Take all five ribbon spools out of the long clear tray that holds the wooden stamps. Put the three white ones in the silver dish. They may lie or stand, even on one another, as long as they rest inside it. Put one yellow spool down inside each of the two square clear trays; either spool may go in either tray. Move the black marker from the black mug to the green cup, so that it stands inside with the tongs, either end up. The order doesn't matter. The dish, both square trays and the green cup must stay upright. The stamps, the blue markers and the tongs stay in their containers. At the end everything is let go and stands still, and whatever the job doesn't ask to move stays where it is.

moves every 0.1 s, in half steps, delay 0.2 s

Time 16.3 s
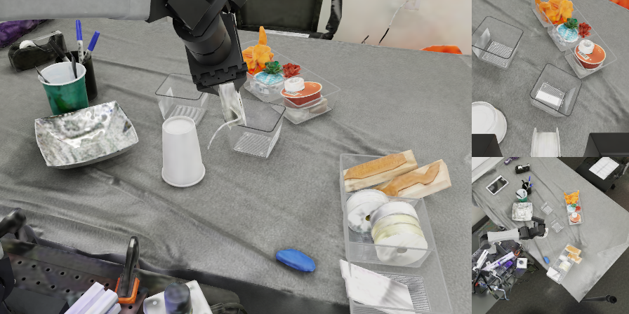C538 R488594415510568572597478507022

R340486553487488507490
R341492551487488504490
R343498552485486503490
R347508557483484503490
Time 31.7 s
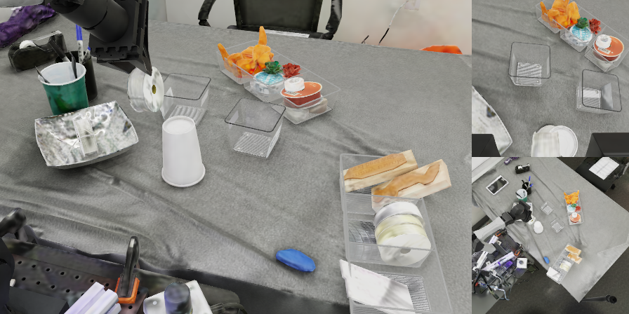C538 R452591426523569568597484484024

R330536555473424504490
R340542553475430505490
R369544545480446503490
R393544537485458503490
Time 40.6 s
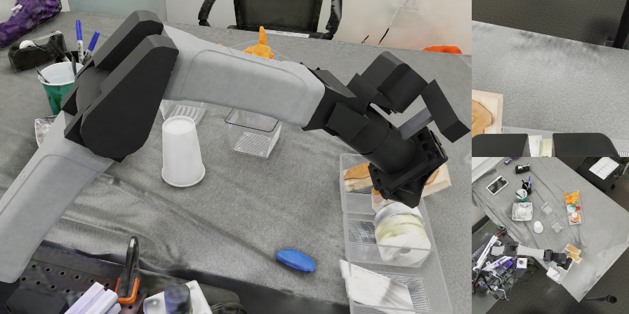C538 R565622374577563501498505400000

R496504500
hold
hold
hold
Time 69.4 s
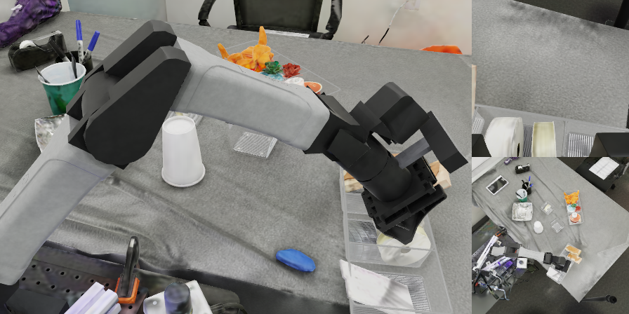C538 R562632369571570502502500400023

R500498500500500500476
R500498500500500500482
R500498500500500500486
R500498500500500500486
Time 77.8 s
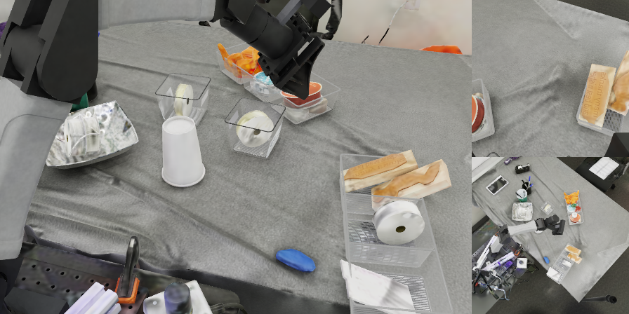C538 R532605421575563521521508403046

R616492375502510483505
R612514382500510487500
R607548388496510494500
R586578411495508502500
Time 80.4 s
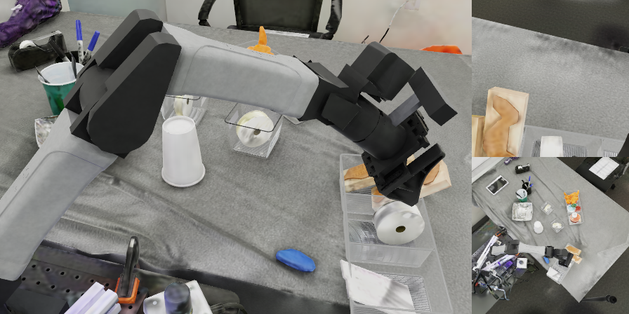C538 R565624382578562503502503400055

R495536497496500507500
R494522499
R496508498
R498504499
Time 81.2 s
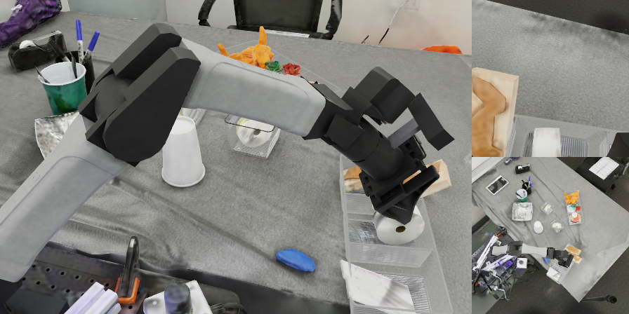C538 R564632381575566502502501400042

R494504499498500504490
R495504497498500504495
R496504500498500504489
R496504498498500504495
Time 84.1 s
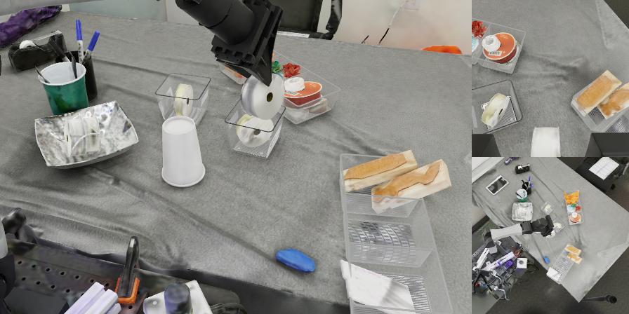C538 R502590417552569550578486439024

R331494562481420502490
R330490564486418502490
R332488569488418501490
R336492575491420500490
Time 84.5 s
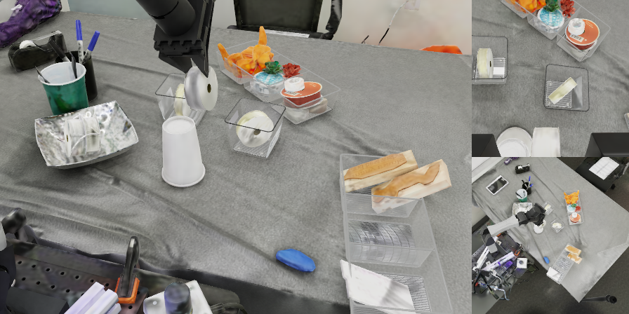C538 R475594428525579556596484479024

R337508581490424502490
R345538574485432503490
R355556568482440504490
R382558554485454503490
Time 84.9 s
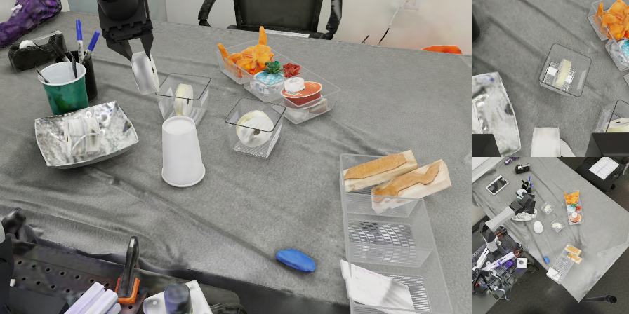C538 R449595441501582557597485520024

R405552546487466503490
R436530533495478502490
R458514526499486502490
R477498518504492502490
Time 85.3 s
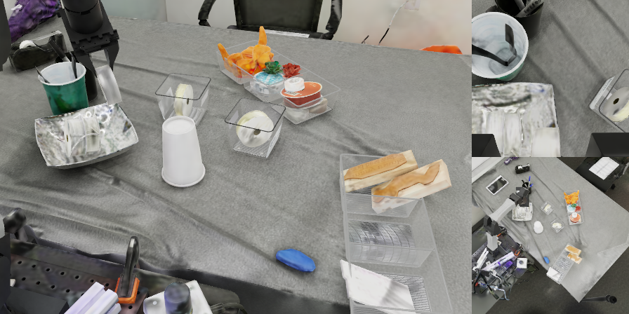C538 R432607448488588546590490542024

R487490516506496501490
R489486512506496501490
R489488512506496501490
R490488511506496501490
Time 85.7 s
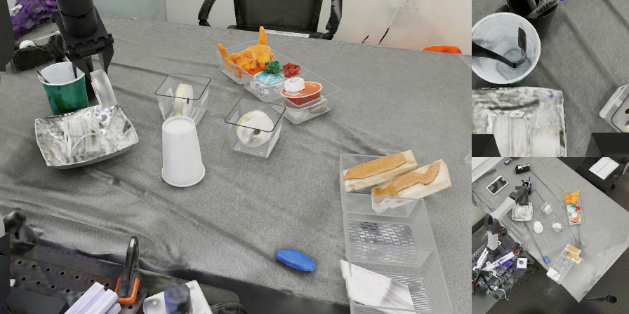C538 R430608449487588545589491544024

R490490511506496501490
R490490511506498501490
R493490510
R495490509
R500490509
R502490510
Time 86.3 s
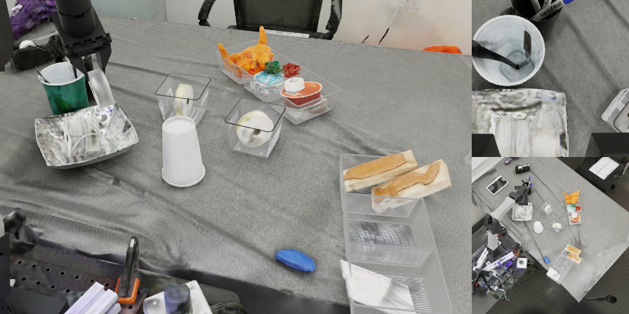C538 R429608449486588545589491545024

R503490508
R501492507
R502494505
R501496503
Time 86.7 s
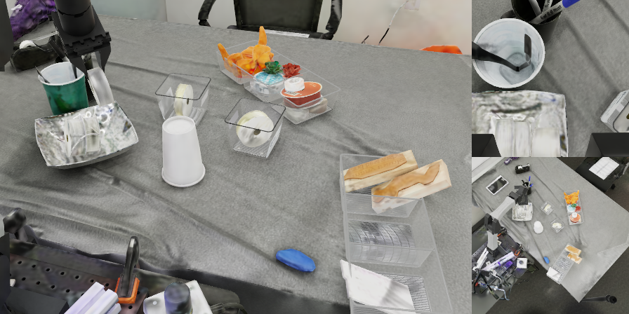C538 R429607450486587546589491545024

hold
hold
hold
hold
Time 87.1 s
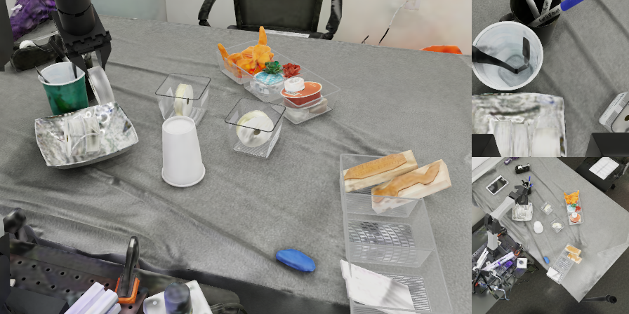C538 R429607451486587547589490545024

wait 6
R500508500496500500490
R497520501
R500548500488500501490
R501578498479500501490
R502598496474500502490
R504610493472500502490
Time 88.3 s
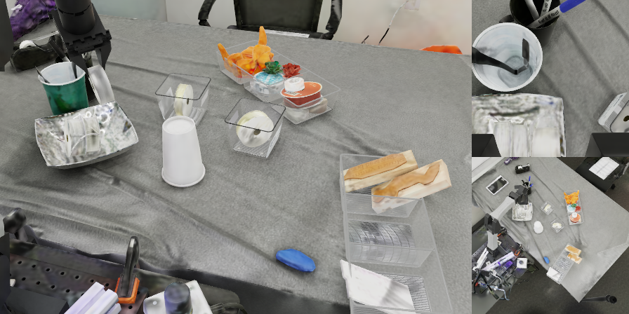C538 R429608451486587547589490545023

R504596488474502502490
R505578489479502501490
R506564488483502503490
R506560488484502501490
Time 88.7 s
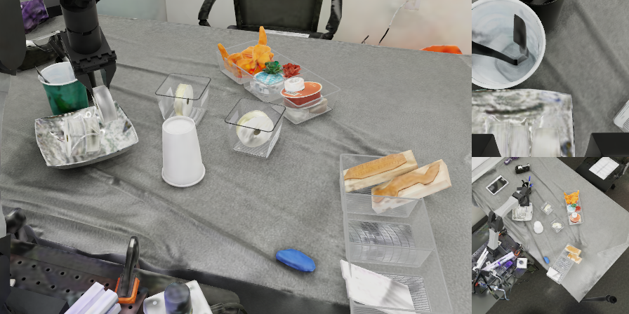C538 R429619451485591538589496546023

R505550489486502502490
R503546490488500501490
R505542491488502501490
R505538491488502501490
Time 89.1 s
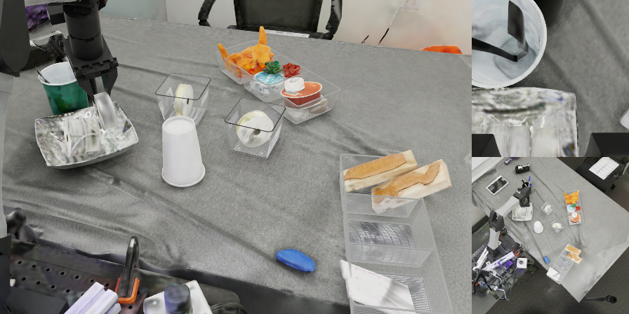C538 R429622451485592536589497546023

R505538491488502501490
R505538491488500501490
R503532490491500500490
R502516492
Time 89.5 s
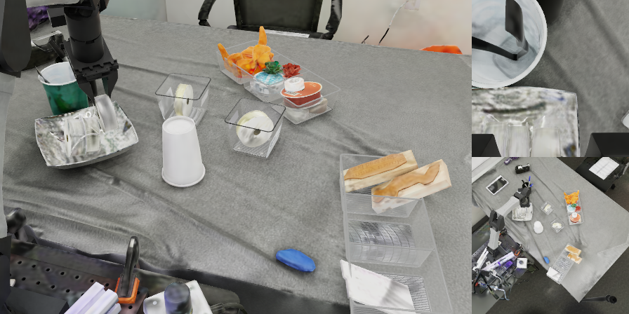C538 R429625450484593534589498546023

R503502495
R503500495
R502500496
R502500496
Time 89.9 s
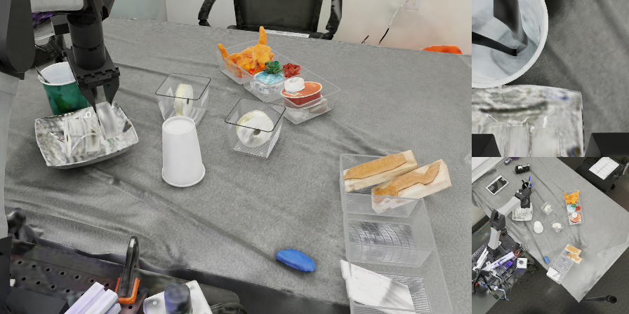C538 R429627450484593532589499546023

R502500496
R502500496
R502500496
R502500496
R502500496
R502500496
R502500496
R502500496
R502500496
R502500496
R502500496
R502500496
R502500496
R502500496498500499514
R502500496500500500509
R501498498500500500508
hold
R501484503
R500474504507500499500
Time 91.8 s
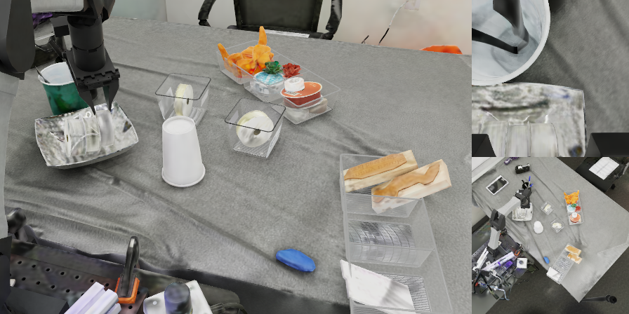C538 R429628449484594531589500546030

R500444509514500498500
R499412511521500498500
R488370519536498491500
R477340524549498487500
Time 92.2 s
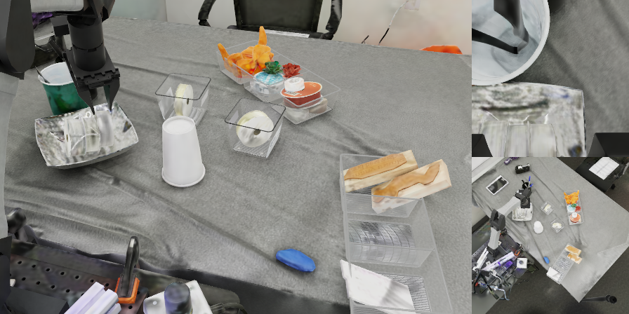C538 R429625450484593533589499546030

R445342546562498480500
R416356572572498474500
R385388601579502473500
R376412614583510475500
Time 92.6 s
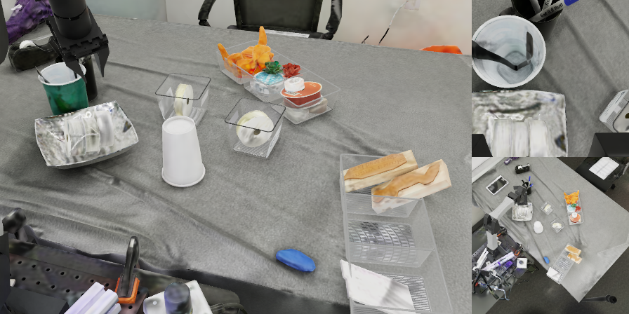C538 R425603452491584554587480545030

R383440629584522485505
R389450639585530492505
R405478642577532499500
R413522640563532503500
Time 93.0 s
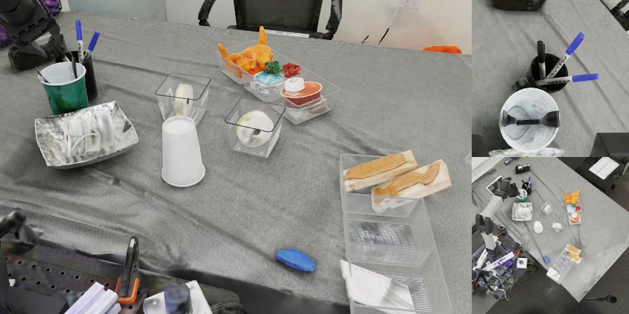C538 R403597465500562578582456535035

R437554618545526505500
R454546602535522507500
R472508582531516509500
R478474570530512511500
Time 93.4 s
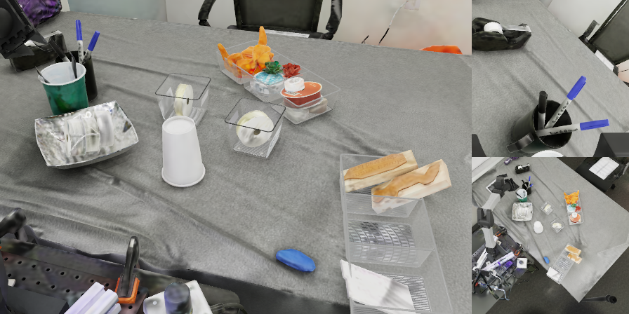C538 R392611480511549586583448519035

R481458551528508512500
R481464537522504509500
R481480528516502508500
R484488523512502506500
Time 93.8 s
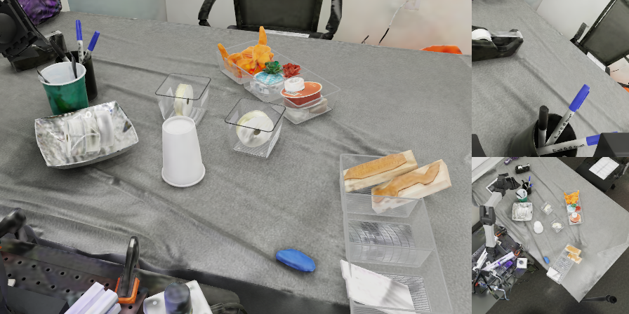C538 R392609486514542590584448511035

R482490522512502506500
R482490522512500506500
R484492519510500507500
R486492511506500505500
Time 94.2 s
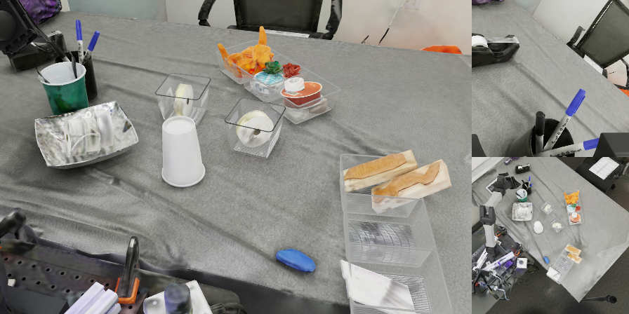C538 R392609488515540591585448509035

R488494505
R490496502
R496500500
hold
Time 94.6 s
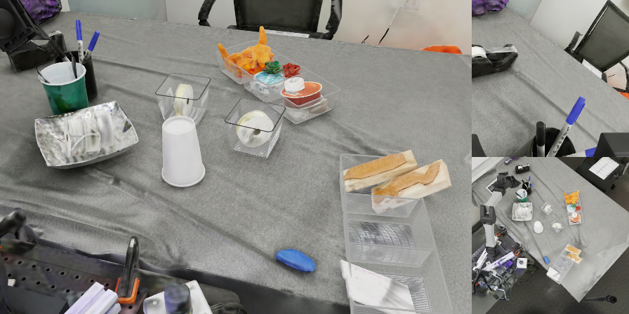C538 R390607489514537592586450507035

R503504499
R503506499
R503504499
R503502499
hold
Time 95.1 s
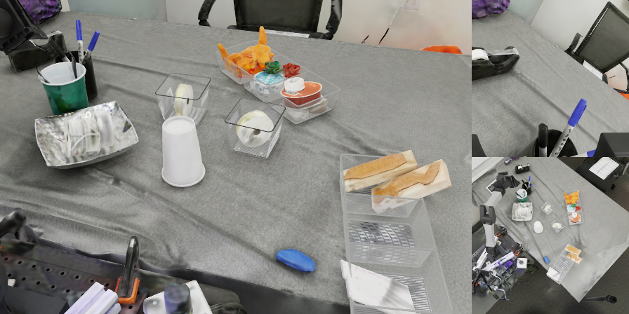C538 R389608489513537592586450507035

hold
R504502497
R504504497
R504502497
R504502497
R502502496
R501504498
hold
R503510508
R504516518
R506532541501502498500
R506546555503504499500
R514548556
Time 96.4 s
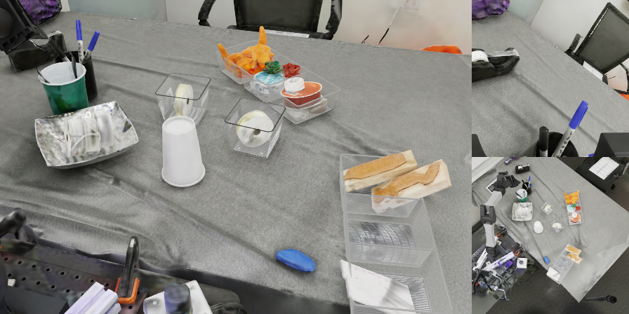C538 R388608492513536592587450507035

R525542551502506501500
R529524540504506500500
R528508532504506500500
R520502519
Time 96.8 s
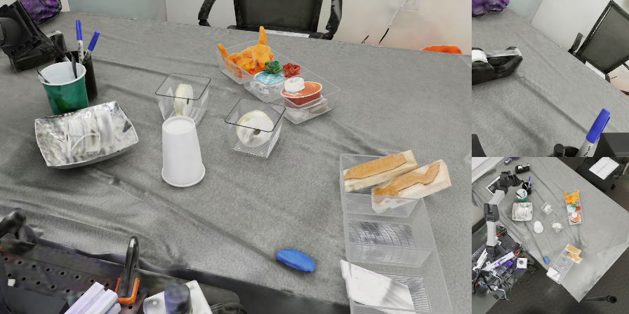C538 R389617500515535592587451505035

R512500513
R511502505500502500492
R509504505500502500492
R510504503498502499493
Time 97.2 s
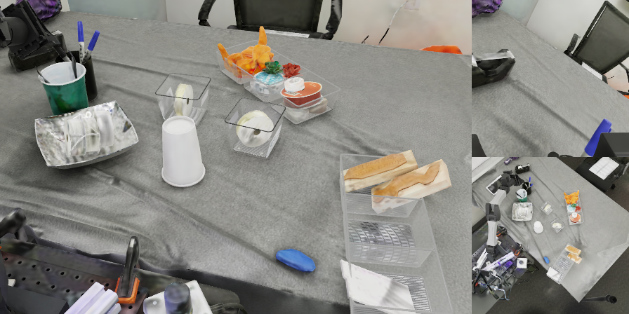C538 R390616502516533593587451503029

R510508503
R510506503498500499491
R509508500
R505508498498500499490
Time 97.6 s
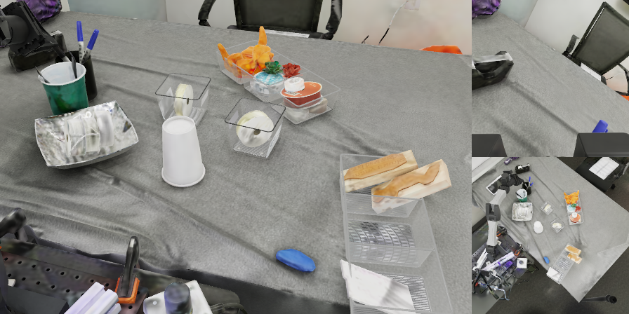C538 R391616503516533593587451502019

R501506498
R496506498498498499489
R496506498498498499490
R496506498498498499491
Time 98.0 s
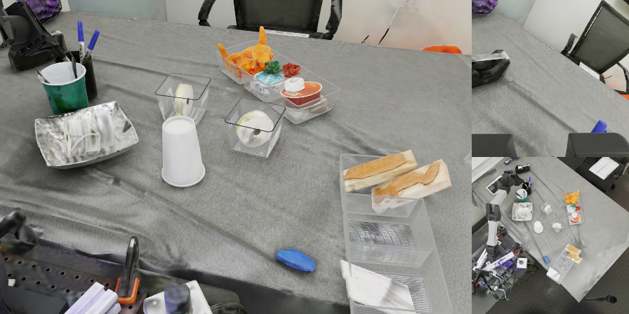C538 R392616503517533593587451501010

R496506498498498499491
R495494497
R495484497502498501491
R488458496506498501491
R483434494510496503491
R473408491513494505491
R464380486518492505491
R458348481523492507491
R449316476529490508491
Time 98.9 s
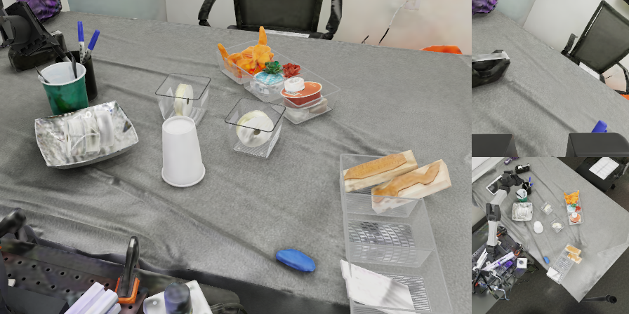C538 R392615503517533593587451502010

R439290471535488511491
R436284467537488512491
R457288456537496524491
R480296447537504537491
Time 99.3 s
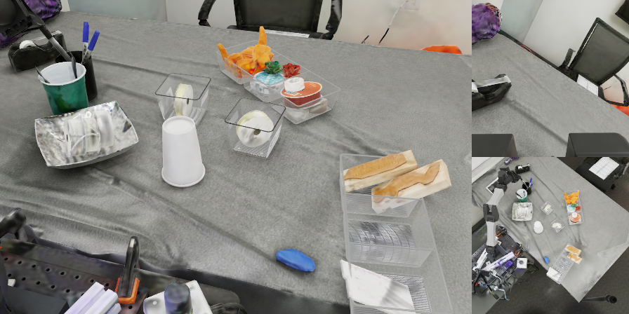C538 R385597501512524596589454500010

R521322428533516550491
R553346415530524560491
R575398406522534563491
R590440411519538564491
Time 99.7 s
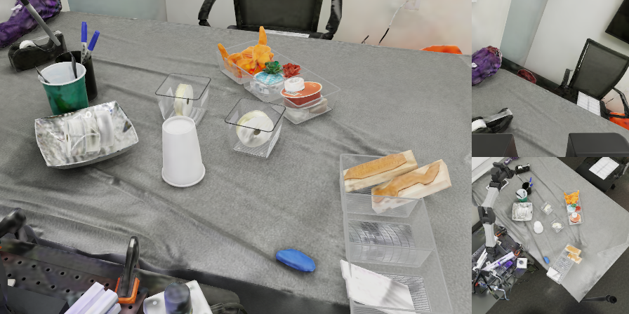C538 R383578493512517598595468494010

R594476422516540557491
R585498431513538549491
R554490451515528537491
R529472465516518526491
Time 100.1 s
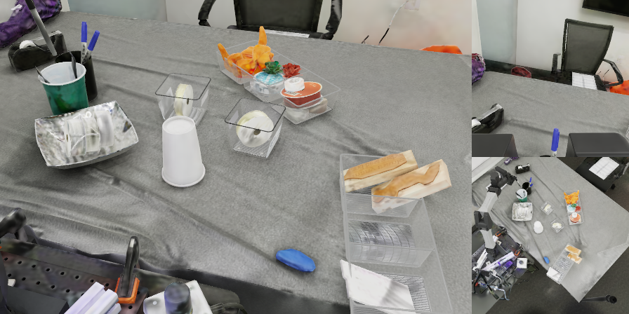C538 R397581480525523594597490477010

R512444481521510520491
R509428487524508515491
R508420488523506512491
R510422489524506510491
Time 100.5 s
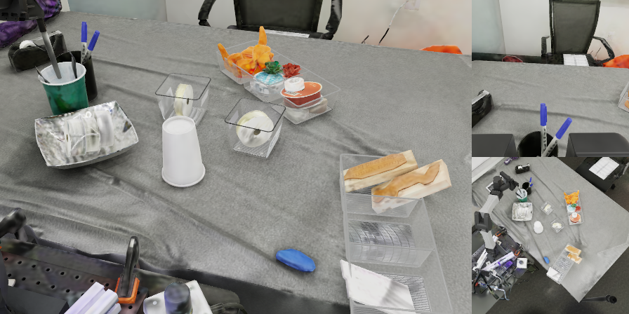C538 R399587477528528592596495472010

R510424489522506509491
R510426489522506509491
R509430491520504508491
R506446496517504506491
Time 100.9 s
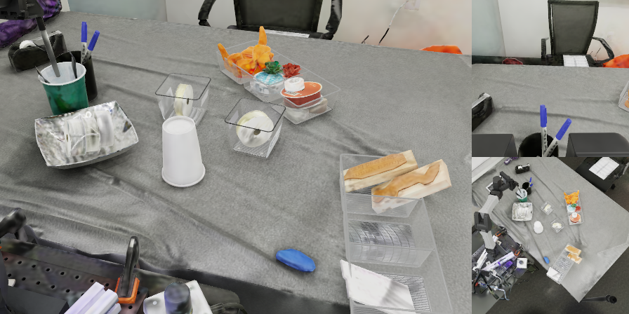C538 R399584476529526592596498471010

R503472499510502503491
hold
R500520500
R500520500494500499491
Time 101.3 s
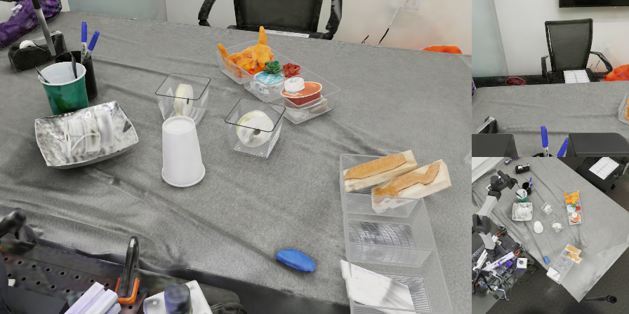C538 R400575476530517594595504469010

R500516500
R499512502
R499512502
R499512502
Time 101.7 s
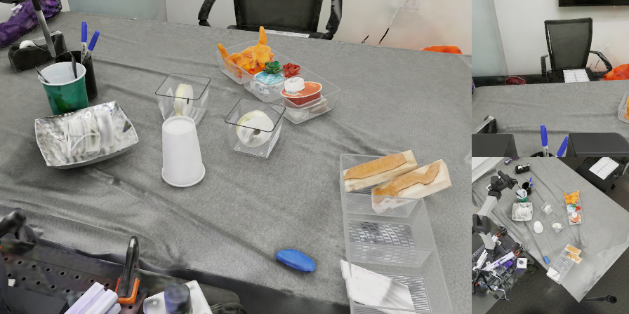C538 R400576476530518594595504469010

R500512500
R500512500
R500512500
R499510502
R499510502
R499506502
R498504504
R498504504
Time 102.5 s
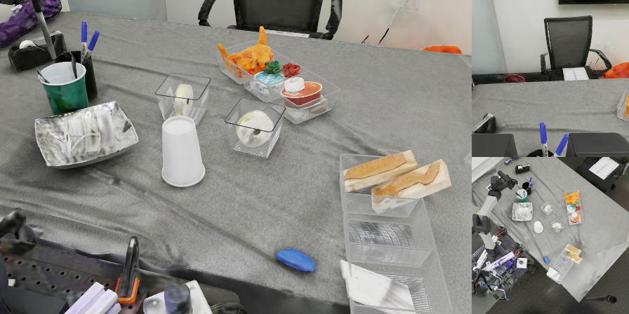C538 R400577475530519593595503469010

R500502504
hold
R499494502
R499492502
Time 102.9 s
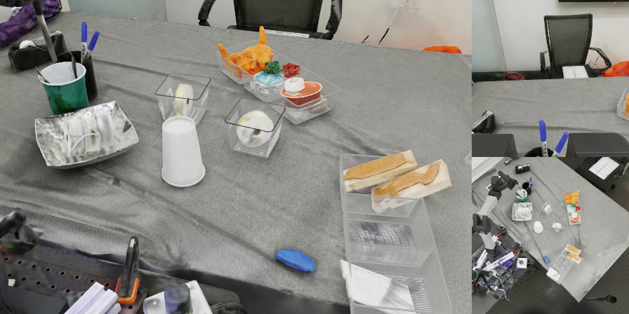C538 R400578476530520593595502469010

R499490502
R499490502
R501504503498500499491
R503518504
R500554509488500496491
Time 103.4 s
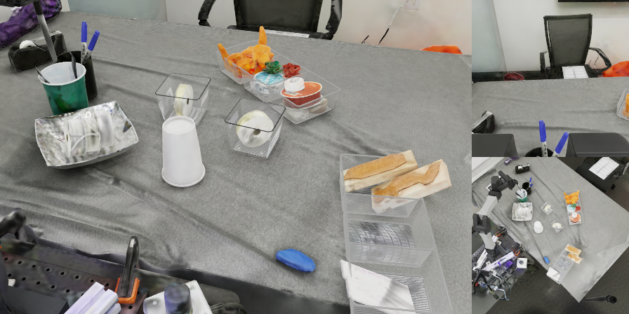C538 R400577476530520593595503469010

R497586514483498494491
R493610514479498494491
R489618512477498493491
R487608507479498494491
